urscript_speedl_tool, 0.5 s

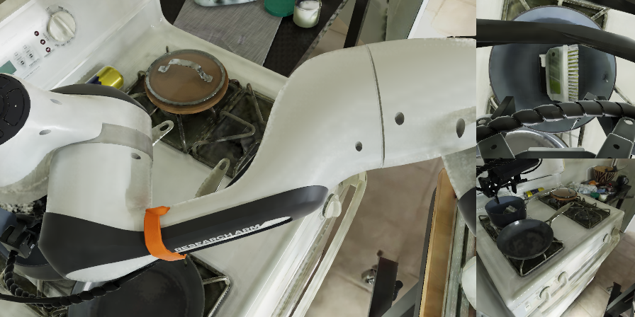R -276 614 304, -22 96 20, 37 -11 92, 83. Camera 785, 0 84 55, 100 0 0

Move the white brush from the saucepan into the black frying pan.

speedl(in_tool([0.012, -0.007, 0.026, -0.02, 0.01, 0.01]), a=5)
rq_move(16)
